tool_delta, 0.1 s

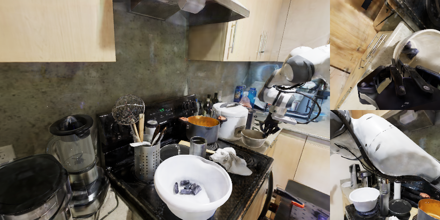R 683 488 1008, -17 98 2, -98 -18 12, 6. Camera 548, 1 31 95, 100 -3 0

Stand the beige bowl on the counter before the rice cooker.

R489497534496500498494
